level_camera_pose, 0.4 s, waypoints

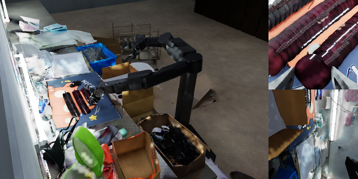R -81 879 1801, -87 37 -34, -35 -93 -12, 99. L -304 1063 1413, -52 82 23, 25 -12 96, 57. Camera 1116, 0 56 83, 100 0 0
R480720700413537466465407488099 L424766603448582523525488596057

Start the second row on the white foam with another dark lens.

R480719700413537466465407488100 L437744612448583521523490597053
